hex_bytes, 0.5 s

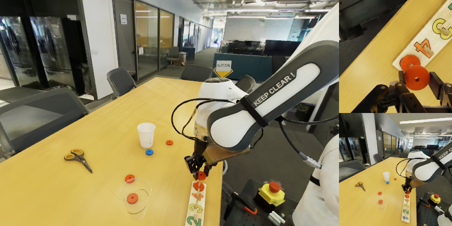R 131 454 440, 0 100 0, -92 0 -39, 37. Camera 532, 2 44 90, 100 -4 0

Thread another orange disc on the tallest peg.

7F880380C800800800FF0
